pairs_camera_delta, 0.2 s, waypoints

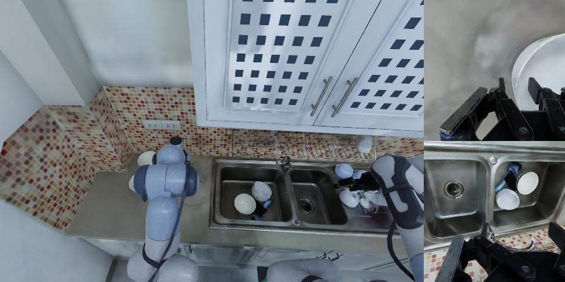R 590 215 855, -32 43 85, -95 -19 -26, 88. L -233 183 1310, -11 54 83, -60 -71 38, 40. Camera 1345, 0 -67 -74

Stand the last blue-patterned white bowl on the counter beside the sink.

L: position x=+1 y=-1 z=-3 rotation rx=-0.1 ry=-0.1 rz=+0.0 grip=-1
